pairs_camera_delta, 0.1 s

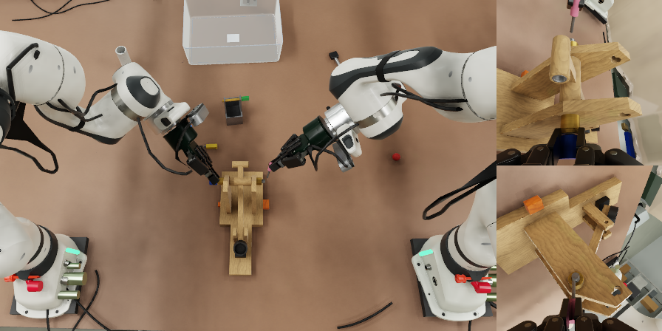R 67 -1 1058, -77 55 34, -2 50 -86, 9. L -90 33 1080, 59 78 20, -4 27 -96, 20. Camera 1154, -1 -42 -91

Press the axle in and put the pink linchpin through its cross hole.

R: position x=-4 y=-2 z=-1 rotation rx=-0.3 ry=-1.1 rz=+1.5 grip=-9 | L: position x=+2 y=-2 z=+1 rotation rx=+0.6 ry=+0.3 rz=-0.1 grip=-20
